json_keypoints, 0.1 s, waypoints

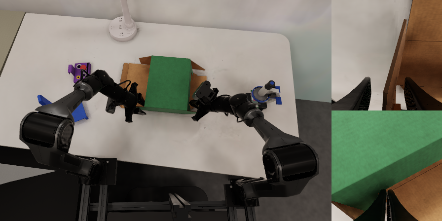R 307 -74 92, 26 63 -73, 87 -49 -10, 0. L 263 130 80, -2 -55 -83, 100 3 -4, 35. Camera -23 2 878, 34 4 -94, 12 -99 0
{"right": {"points": [275.7, -148.9, 180.3, 298.5, -68.8, 93.3, 315.8, -78.5, 91.2]}, "left": {"points": [264.9, 195.7, 180.2, 290.1, 130.5, 78.9, 235.4, 128.7, 81.3]}}

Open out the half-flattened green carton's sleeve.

{"right": {"points": [274.9, -147.9, 178.0, 296.5, -67.4, 91.0, 313.9, -77.0, 88.8]}, "left": {"points": [269.9, 177.8, 177.0, 303.8, 109.3, 80.4, 248.1, 108.5, 77.6]}}
